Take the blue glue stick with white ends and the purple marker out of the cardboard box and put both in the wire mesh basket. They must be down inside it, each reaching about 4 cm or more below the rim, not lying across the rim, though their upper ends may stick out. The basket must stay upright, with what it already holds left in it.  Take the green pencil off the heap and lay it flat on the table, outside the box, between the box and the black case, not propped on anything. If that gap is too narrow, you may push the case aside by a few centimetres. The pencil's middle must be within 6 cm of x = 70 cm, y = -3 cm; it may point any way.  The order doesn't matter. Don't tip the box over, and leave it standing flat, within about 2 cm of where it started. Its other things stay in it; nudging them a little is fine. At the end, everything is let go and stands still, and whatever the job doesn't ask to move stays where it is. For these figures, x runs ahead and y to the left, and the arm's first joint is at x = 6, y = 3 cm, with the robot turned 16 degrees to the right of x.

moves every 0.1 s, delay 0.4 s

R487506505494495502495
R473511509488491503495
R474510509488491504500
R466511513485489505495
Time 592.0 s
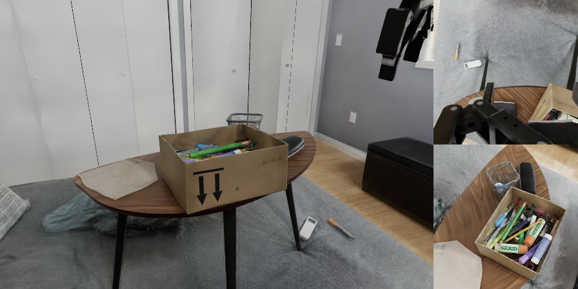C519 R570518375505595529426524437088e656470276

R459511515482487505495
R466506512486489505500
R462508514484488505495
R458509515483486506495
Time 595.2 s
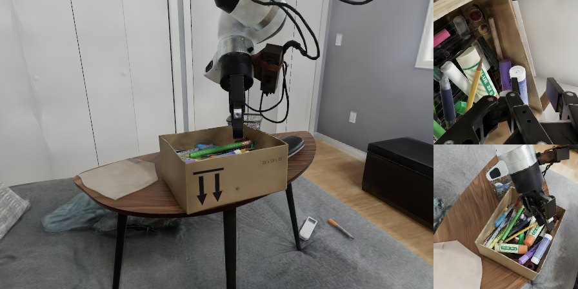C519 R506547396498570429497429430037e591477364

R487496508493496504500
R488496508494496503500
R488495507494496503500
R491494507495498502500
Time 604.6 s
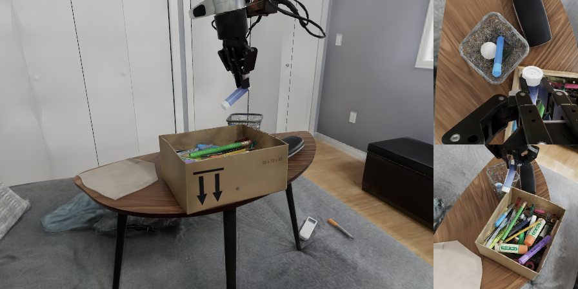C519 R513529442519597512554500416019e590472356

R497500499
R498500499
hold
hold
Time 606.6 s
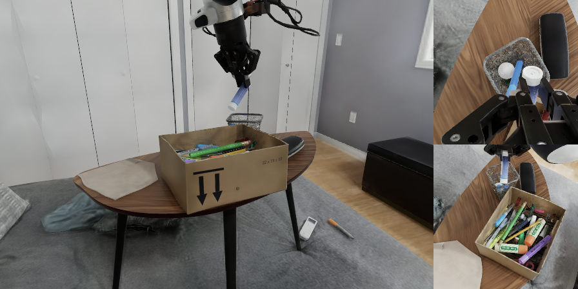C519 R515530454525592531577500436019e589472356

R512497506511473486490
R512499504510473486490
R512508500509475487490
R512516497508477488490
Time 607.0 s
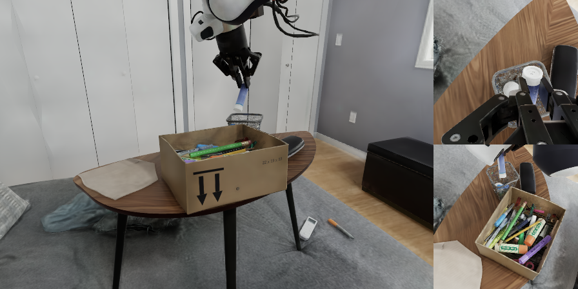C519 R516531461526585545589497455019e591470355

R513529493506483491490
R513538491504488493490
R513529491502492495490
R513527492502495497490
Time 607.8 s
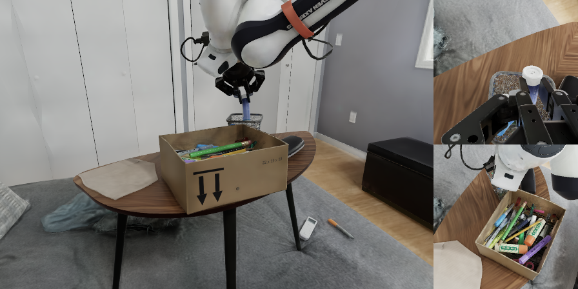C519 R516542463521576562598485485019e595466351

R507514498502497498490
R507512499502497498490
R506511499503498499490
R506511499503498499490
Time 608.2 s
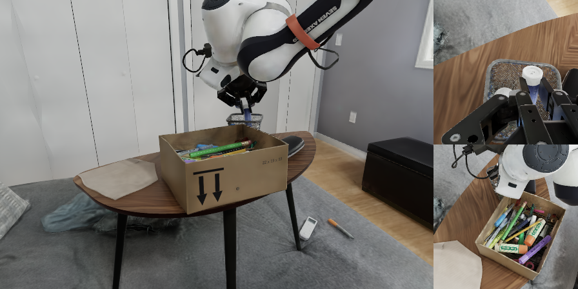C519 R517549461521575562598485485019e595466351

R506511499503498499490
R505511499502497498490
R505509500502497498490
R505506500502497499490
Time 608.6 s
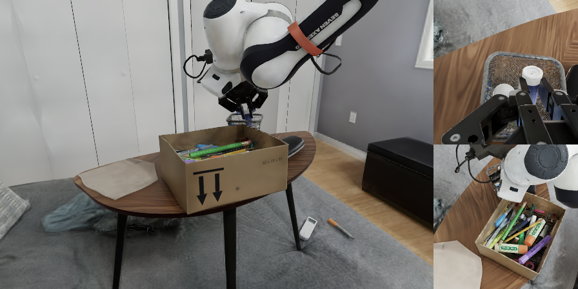C519 R518553461521575562598485485019e595466351

R505504501503498499490
R505502501503498499490
R505501501503498498490
R505501501502497498490
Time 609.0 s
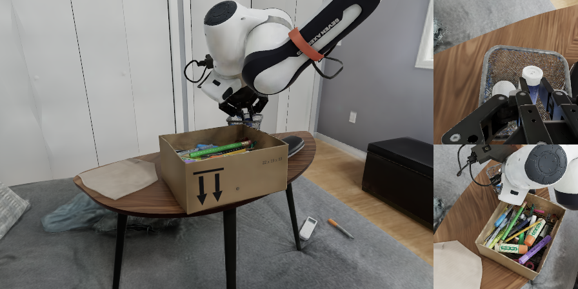C519 R518556460521576562598485485019e594467352

R505501501502497498490
R504501500502498499490
R503500499
R502499497
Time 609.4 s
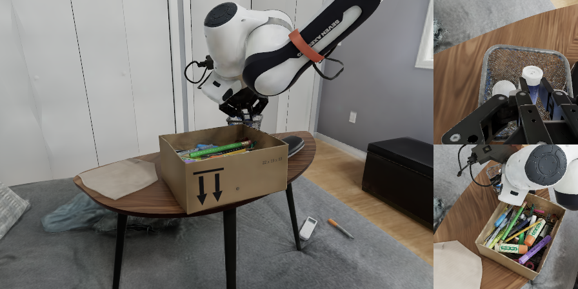C519 R518556460521575562598485485019e594467352

R502499496
R502499496
R502499498
R501498499
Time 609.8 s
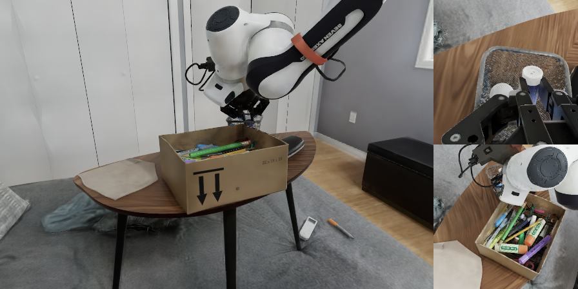C519 R519557461521574564598484487019e594467352

R500498500
R500498501
hold
hold
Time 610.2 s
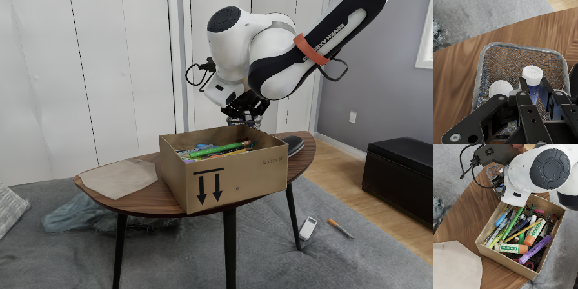C519 R519557460520574564598484487019e595466351

hold
hold
R500500501500500500514
R500500501500500500511
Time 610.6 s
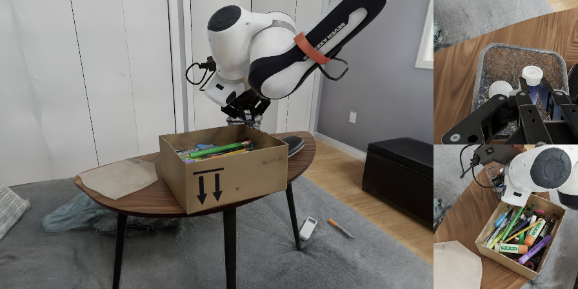C519 R519556460520574564598485487019e595466351

R500500500500500500511
hold
hold
hold
hold
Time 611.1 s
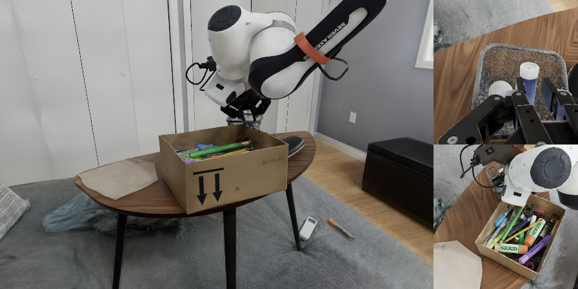C519 R519556460520574564598485487028e595466351

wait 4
R496478491
R493457481
R488452469498506502500
R485455459495512504500
R486470461494513504500
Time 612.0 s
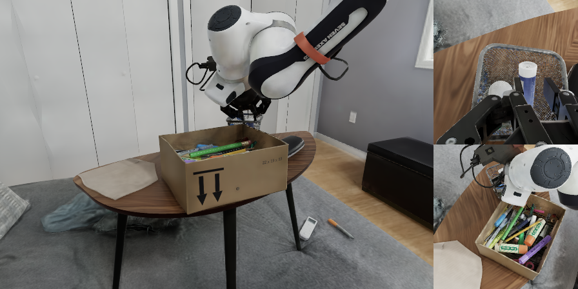C519 R519556460520574564598485487030e595466350

R484487462493517506500
R483500464493521508500
R481507463492524509500
R478508462491525510500
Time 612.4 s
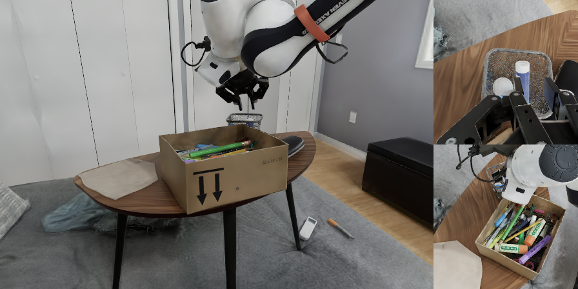C519 R516543453521574564598488482030e597463346

R475509462491526510500
R474509462491526510500
R473509462491526510500
R473509461491526510500
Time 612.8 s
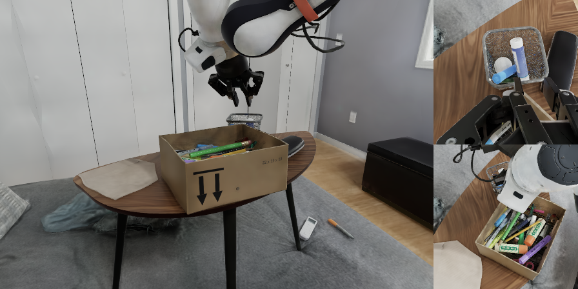C519 R513540442525579555593496464030e596463344

R473509461491526510500
R473508461491526510500
R473508460490526510500
R473508459490526510500
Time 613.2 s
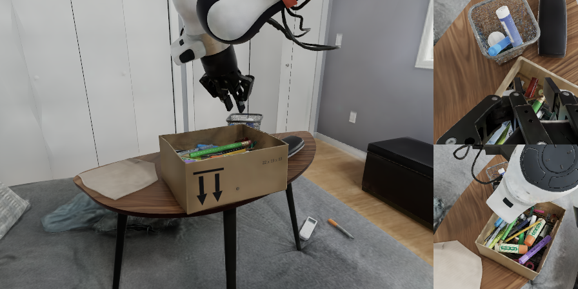C519 R507541431528586543581503442030e592465344

R473507459490526510500
R474507459490526510500
R474507458490526510500
R474507458491526510500
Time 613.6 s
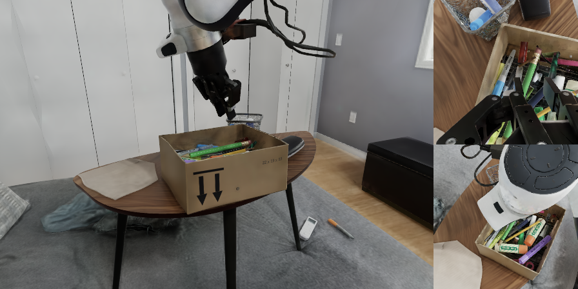C519 R501543420527591531564507423030e589467344

R476506460491524509500
R478505463492521508500
R480504468492517507500
R485503477494512505500
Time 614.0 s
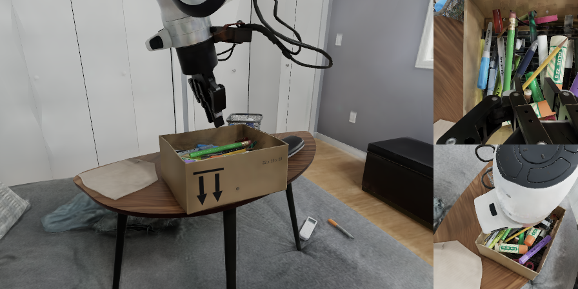C519 R495544409522596518541508409030e588468344

R486502481495510505500
R487502483495508505500
R487502483496508505500
R489502483496507504500
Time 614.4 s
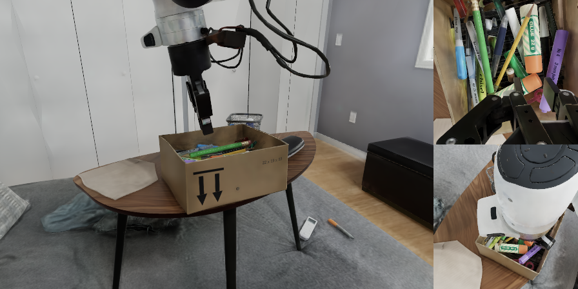C519 R490545400517598508520505402030e587468343

R490503482496506504500
R491503482496506504500
R492503482496506504500
R494503484496505503500
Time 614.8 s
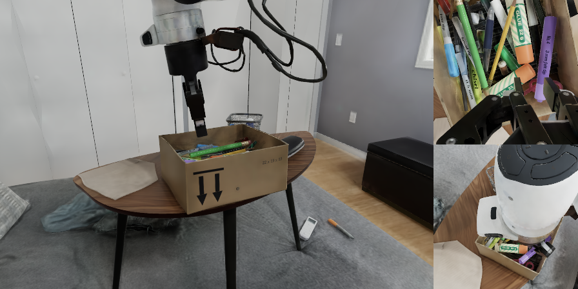C519 R488546397514599505512503401030e587467343

R496502487496503503500
R497502489497501502500
R498502490497501502500
R498502491
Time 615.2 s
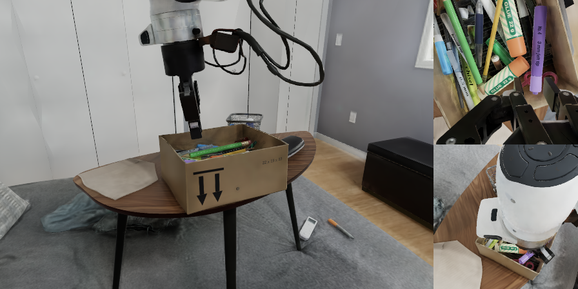C519 R486546394511599503505502400030e587467343

R498501491
R499501493
R499500495
R500500497
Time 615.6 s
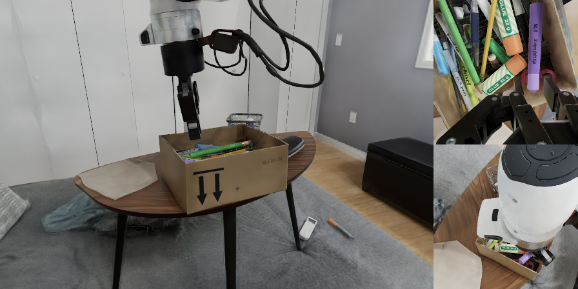C519 R485546393510599502503502400030e587467343

hold
hold
hold
hold
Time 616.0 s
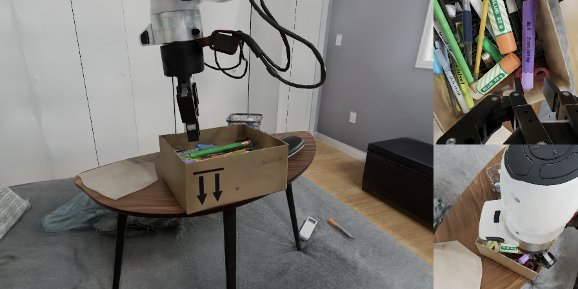C519 R485546391509600500503500400030e588467342

R499512500
R498522499
R498524498
R498525498
R497523500
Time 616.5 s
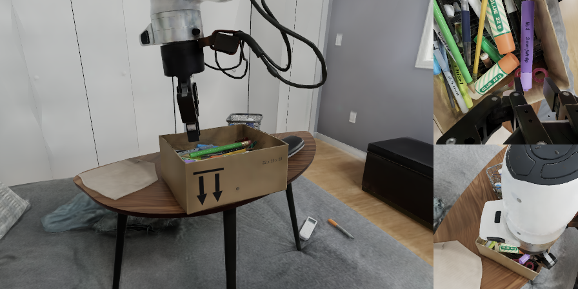C519 R485546391509600500503499400030e588467342

R496521501
R496516502
R495514502
R495512503
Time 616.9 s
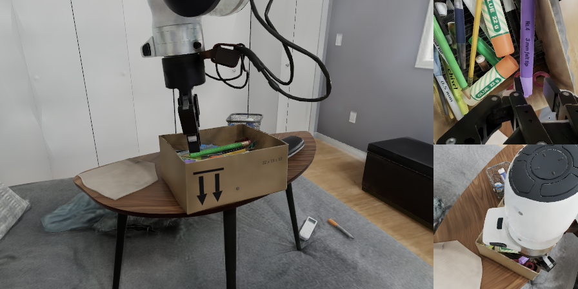C519 R485552390509600500503499400030e588467342

R495512503
R495511503
R495511503
R495511503
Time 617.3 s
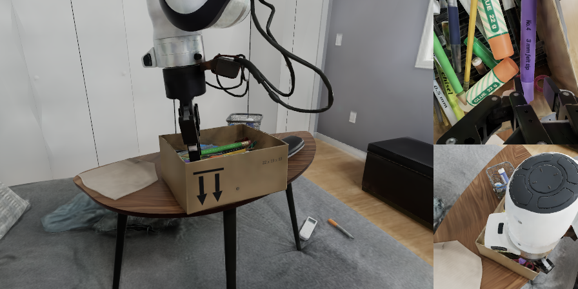C519 R485556390509600499503499400030e588467343

R496510503
R496509503
R496507503
R496506503
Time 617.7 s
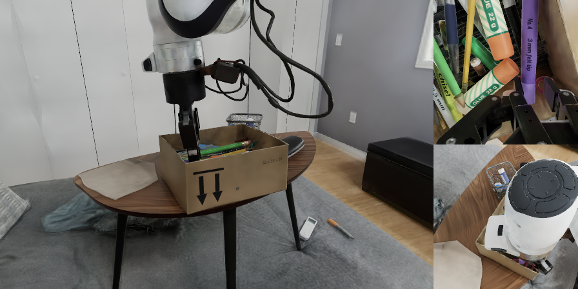C519 R485559390509600499503499400030e587467343

R496505503
R496504503
R496504503501500499469
R496504503501500499469
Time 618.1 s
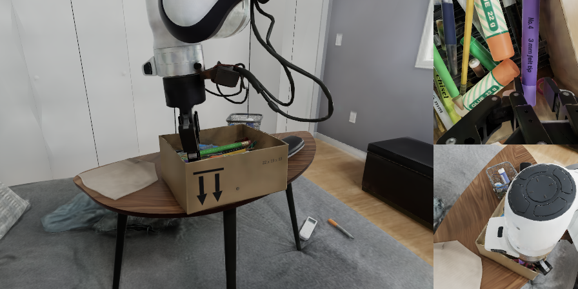C519 R485560390509600499503499400030e587468343

R496504503501500499473
R496504501500499499482
R496504500500499499482
R496503500500499499482
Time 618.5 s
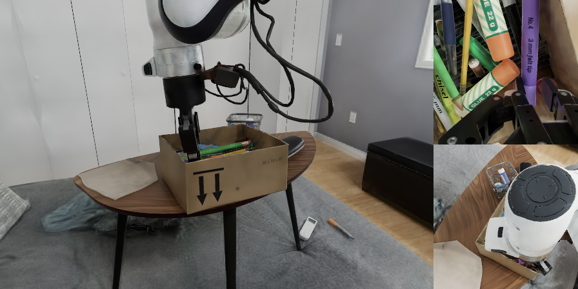C519 R485560390509600499503499400022e587468343

R497503500
R497503500
R498503500
R499504500
R499504500
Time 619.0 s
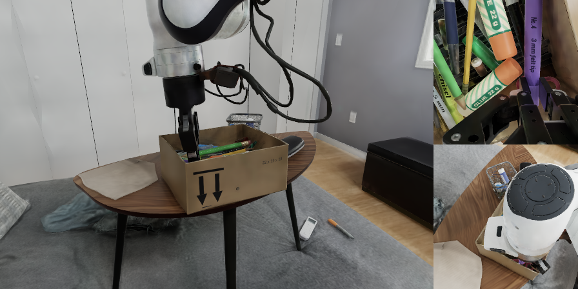C519 R484560390508600499502499400017e587468343

R500504500
R500504500
R500504500
R500504500
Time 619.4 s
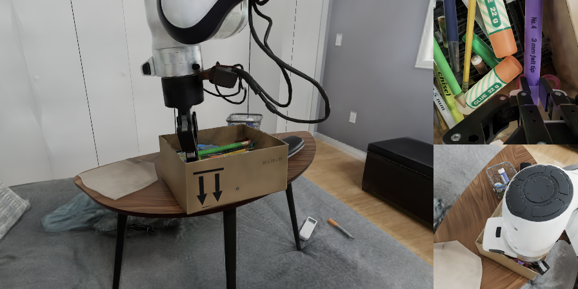C519 R484560390508600500503499400017e586468344

R500504500
R500504500
R500504500
R503481502
R506459503
R515443515500500501490
R522433527501500504490
R530442536500500506490
R535455539499499506490
R536469538498499507490
R529482524498498505490
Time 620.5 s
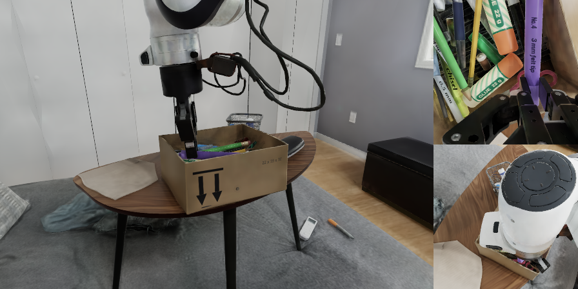C519 R484553392508600500502500400017e587468344

R528485523498498506490
R527485524499498507490
R529482530499499509490
R526483523500499507490
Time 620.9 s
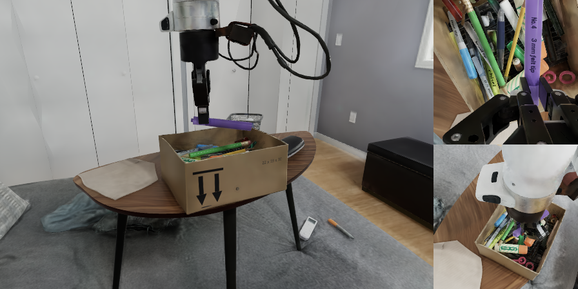C519 R490541405502600501500501400017e593465345

R527482525500499508490
R527481527500499508490
R529480531500499510490
R525483524500499508490
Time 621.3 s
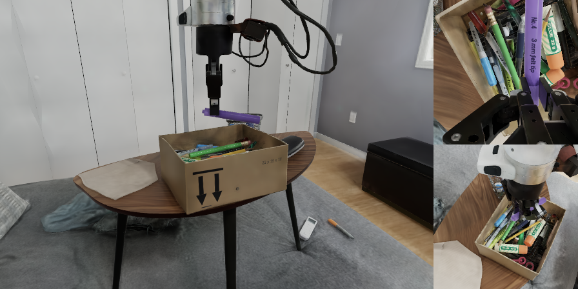C519 R496539414497600500500500400017e597463346

R527483525500499508490
R527483526500498508490
R527482528500498509490
R524483523500499508490
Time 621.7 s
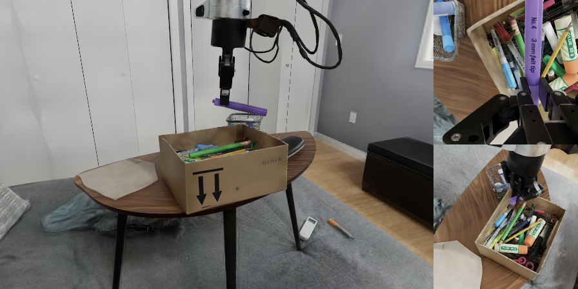C519 R502535423491600500499500400017e600462347

R522483521501499508490
R518484517501499507490
R516484515501498506490
R515485513501498506490
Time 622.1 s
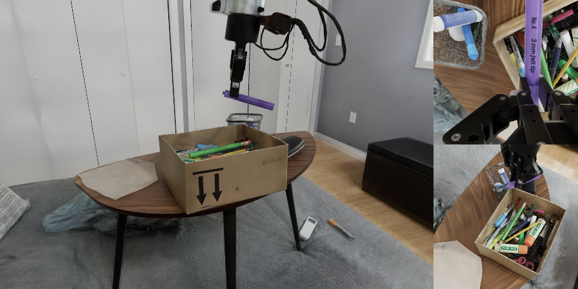C519 R507533432486599499499499400017e603462349

R513485512501498506490
R511485510501498505490
R510486509501498505490
R510486508501499505490
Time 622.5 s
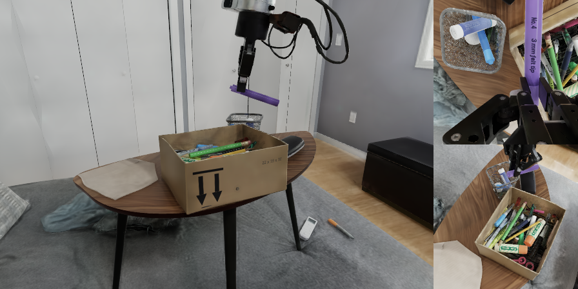C519 R512531439481598499498499400017e605461350

R509486508501499505490
R510486508501499504490
R508487506501498504490
R507487504501498504490
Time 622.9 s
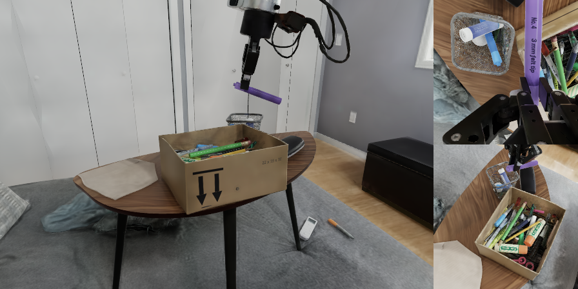C519 R514530442479598500498499400017e606461351

R505488502501498503490
R505489501501498503490
R505489500501498503490
R505489500501498503490
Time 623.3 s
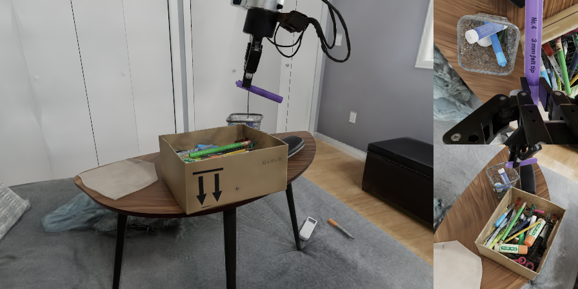C519 R515529444478597500498499400017e606461351

R505490500
R504493499
R502497498
R501501497
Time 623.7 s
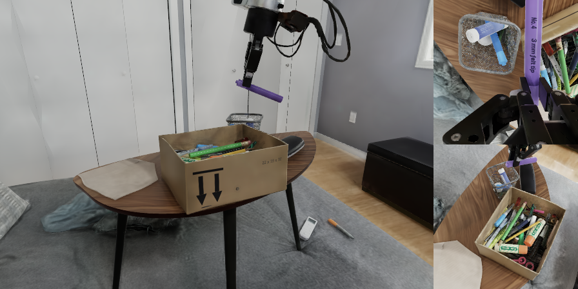C519 R515528444477597500499499400017e607461351

R500504496
R500504497
R500503499
hold
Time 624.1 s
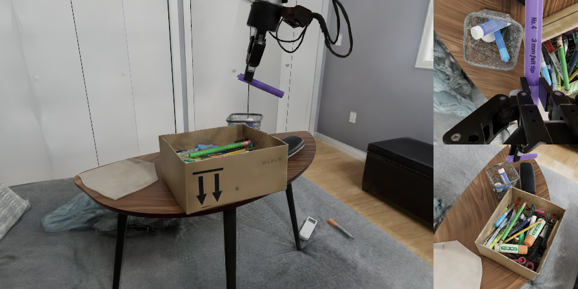C519 R516525445474597500500500400017e608460350

hold
hold
hold
hold
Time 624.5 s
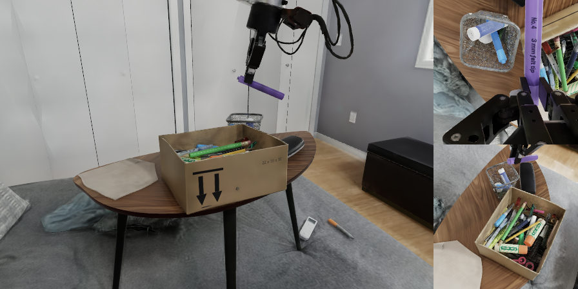C519 R516527444475597500500500400017e608460350

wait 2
R494498505501499508490
R489496511502499516490
R487494515503498522490
R489494517503497525490
R490494516503497526490
R489494514504497526490
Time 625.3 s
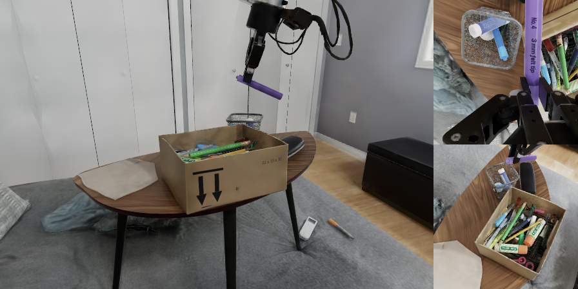C519 R515526445471596501500501400017e608460349

R488494512504496526490
R488494510504496526490
R490494509505496526490
R492495509505496526490
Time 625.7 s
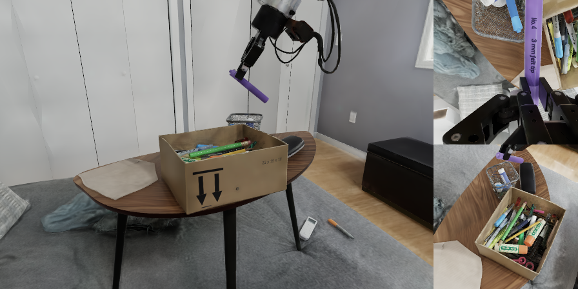C519 R510524451447584503501504400017e611459349

R495497509505496526490
R497499508505496526490
R498513507504496521490
R497526505503496516490
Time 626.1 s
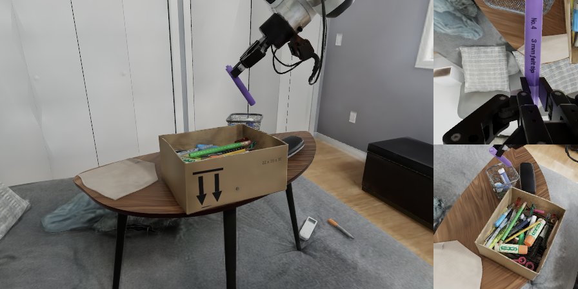C519 R507522455425566504502508400017e613459350

R496533502502495510490
R494533500501495506490
R493527499500496504490
R492520498500496503490
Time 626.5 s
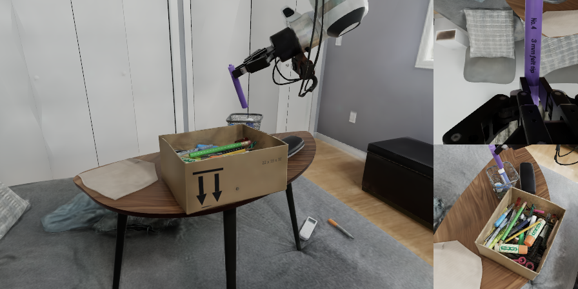C519 R508524458412546506500513401017e615460352

R492510498500496503490
R493507499500496503490
R494506500500497503490
R494507500500497503490
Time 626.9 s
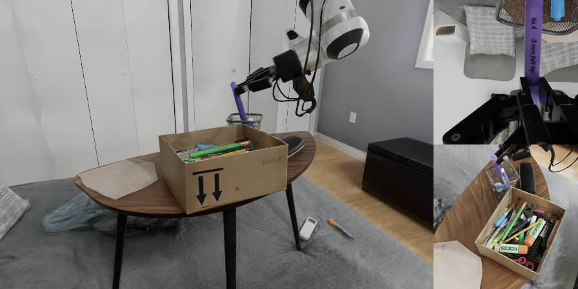C519 R509535459410543506500514401017e614462356

R494507500500497503490
R494507500500497503490
R493507500500497503490
R493506500500497503490
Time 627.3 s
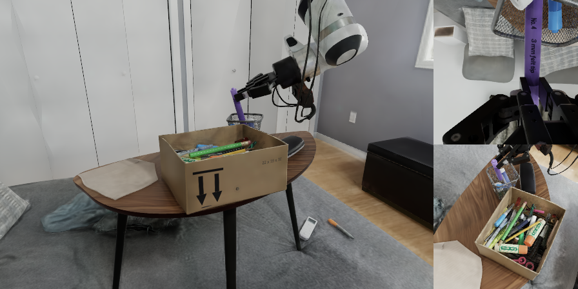C519 R509539459410543506500514401017e613463358

R493503500500497503490
R493500500500497503490
R493498500500497503490
R493496500500497503490
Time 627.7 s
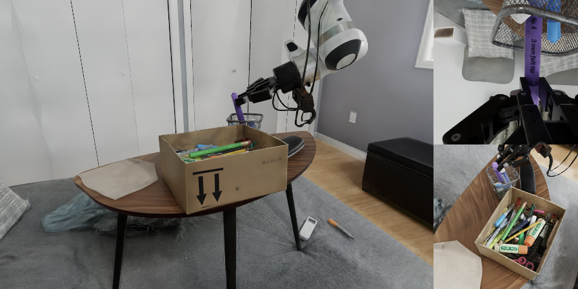C519 R509542459410543505500514401017e613463359

R493496500500497503490
R494496502500498503490
R496497503
R497499503
